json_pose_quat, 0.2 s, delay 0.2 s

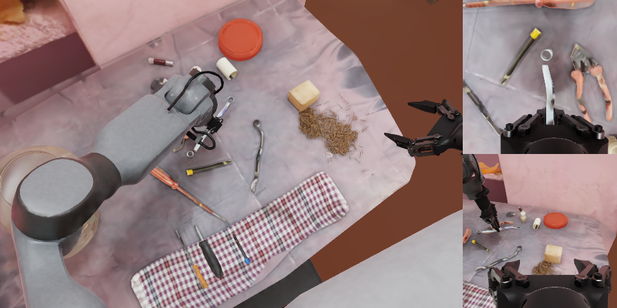R 301 -448 257, 75 33 -56, 40 -92 -1, 89. L 542 -121 53, 10 -18 -98, 90 43 2, 14. Camera 124 30 1110, 29 -15 -95, -45 -89 0
{"right": {"position": [0.301, -0.448, 0.257], "rotation": [0.098, -0.866, -0.179, -0.456], "gripper": 0.089}, "left": {"position": [0.542, -0.121, 0.053], "rotation": [0.092, 0.534, 0.839, -0.049], "gripper": 0.014}}

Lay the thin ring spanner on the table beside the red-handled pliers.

{"left": {"position": [0.541, -0.123, 0.015], "rotation": [0.091, 0.528, 0.842, -0.053], "gripper": 0.000}}
